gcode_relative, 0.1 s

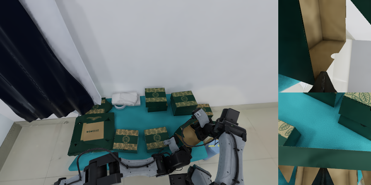R 230 -346 168, 55 34 -76, 52 -85 0, 0. L 142 -328 69, 45 -77 -45, 12 -44 89, 0. Camera -46 -63 833, 62 -2 -78, -7 -100 -3

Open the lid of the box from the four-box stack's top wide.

T1 G91 G1 X5.6 Y2.8 Z1.2 A-0.8 B1.5 C0.1 S0.0
